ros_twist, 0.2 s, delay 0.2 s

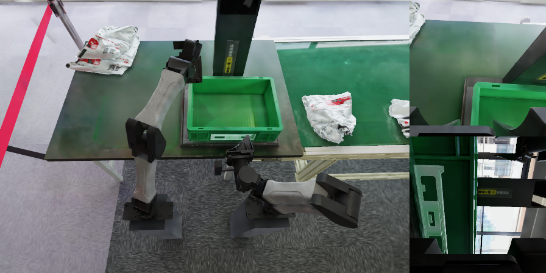R 240 -152 160, 100 6 -2, 2 2 100, 34. L 493 76 225, 72 0 -69, 3 -100 3, 52. Camera -140 34 914, 47 -2 -88, -2 -100 1

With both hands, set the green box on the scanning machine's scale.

finished: true
